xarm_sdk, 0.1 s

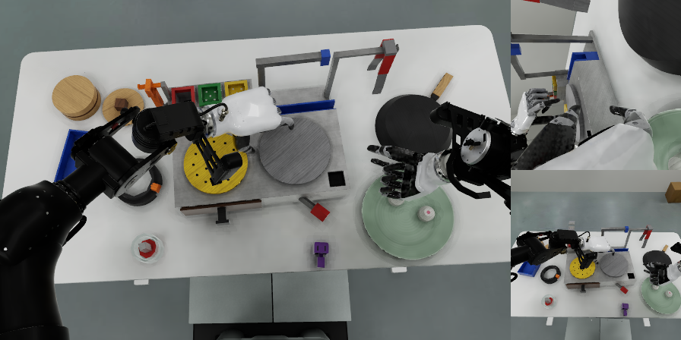R 414 -220 69, 54 73 -41, -25 -32 -91, 38, tips 0 120 195, 1 176 211, -15 120 159, -37 126 155, -58 132 150. L 452 -24 93, -9 -33 -94, 38 -88 27, 78, tips 3 84 197, 4 190 208, 18 115 159, 40 119 155, 62 123 151. Camera 146 -8 861, 30 2 -95, -5 -100 -4
right.set_servo_cartesian([414.0, -219.9, 68.8, -114.1, 0.4, -36.8])
right.set_gripper_position(333)
right.move_thumb(-0.5, 120.1, 194.5)
right.move_index(0.8, 175.8, 211.0)
right.move_middle(-15.5, 120.5, 159.5)
right.move_ring(-37.0, 126.3, 154.6)
right.move_little(-58.4, 132.2, 150.3)
left.set_servo_cartesian([451.6, -24.2, 93.1, 163.9, 11.7, 20.1])
left.set_gripper_position(660)
left.move_thumb(3.4, 83.8, 197.2)
left.move_index(4.2, 189.9, 208.3)
left.move_middle(18.2, 114.7, 159.1)
left.move_ring(40.4, 119.3, 155.0)
left.move_little(62.3, 123.1, 151.1)

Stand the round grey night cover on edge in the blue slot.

right.set_servo_cartesian([414.2, -220.2, 69.0, -114.1, 0.4, -36.8])
right.set_gripper_position(319)
right.move_thumb(-0.5, 119.7, 194.6)
right.move_index(0.9, 176.1, 211.0)
left.set_servo_cartesian([449.4, -37.5, 90.0, 163.9, 11.9, 19.8])
left.set_gripper_position(708)
left.move_thumb(3.5, 84.1, 197.3)
left.move_index(4.2, 189.7, 208.4)
